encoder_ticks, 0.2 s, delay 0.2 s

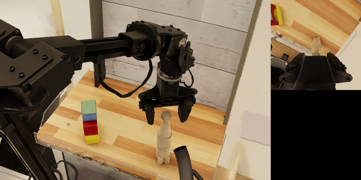R joints -19 -8 31 2 67 -49, 227 -87 144, -1 0 -100, 48 -88 -1, 49. Camera -179 -181 599, 68 26 -69, 35 -94 0
1837,1959,2404,2070,2811,1489,49

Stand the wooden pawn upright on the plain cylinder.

1836,1921,2332,2069,2913,1494,50
